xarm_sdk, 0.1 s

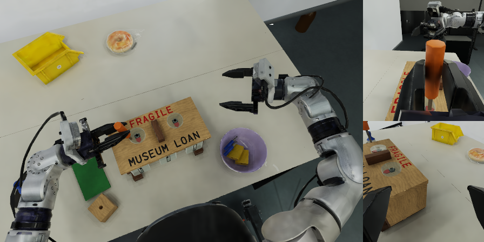R 343 -201 192, 47 85 -23, 88 -48 2, 82. L 312 60 216, 6 -99 11, -100 -7 -1, 15. Camera 82 8 688, 40 -14 -91, -34 -94 0
right.set_servo_cartesian([342.6, -201.0, 191.8, 175.4, -76.6, 65.9])
right.set_gripper_position(842)
left.set_servo_cartesian([311.9, 59.8, 216.3, -4.2, -83.8, 97.9])
left.set_gripper_position(158)

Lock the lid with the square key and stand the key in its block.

right.set_servo_cartesian([381.3, -239.3, 188.3, 178.1, -75.0, 51.2])
right.set_gripper_position(847)
left.set_servo_cartesian([290.2, 96.1, 219.7, -14.6, -74.3, 123.2])
left.set_gripper_position(0)
